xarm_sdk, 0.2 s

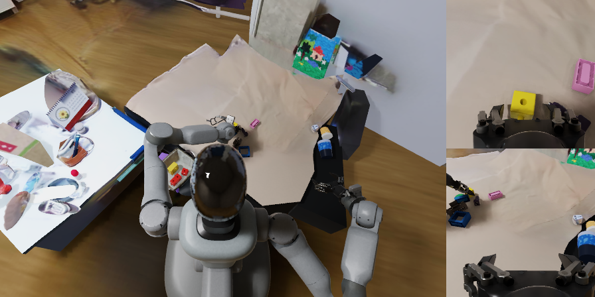R 299 -472 205, 75 28 -60, 35 -94 1, 97. L 675 -53 22, 63 -17 -76, -25 -97 0, 61. Camera -181 -7 1301, 48 1 -88, 6 -100 2
right.set_servo_cartesian([298.6, -472.0, 205.1, 179.4, -53.1, 20.9])
right.set_gripper_position(850)
left.set_servo_cartesian([675.1, -52.7, 21.8, 179.7, -40.6, -14.5])
left.set_gripper_position(541)

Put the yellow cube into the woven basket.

left.set_servo_cartesian([677.3, -52.5, 18.2, 180.0, -40.0, -14.7])
left.set_gripper_position(187)
